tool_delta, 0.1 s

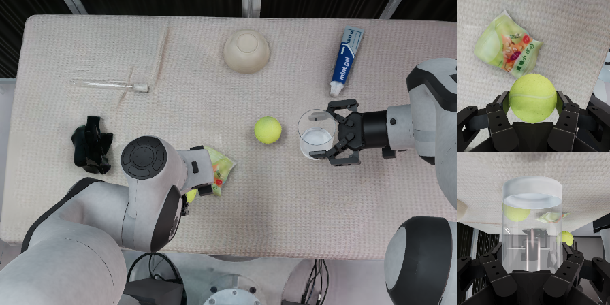R 185 960 265, -89 46 3, -3 1 -100, 71. L -105 993 153, 6 100 1, 21 -1 -98, 58. Camera 1090, 0 97 23, 100 0 0

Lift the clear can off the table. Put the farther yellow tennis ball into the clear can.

R494512484500519502460 L539504468497518503460
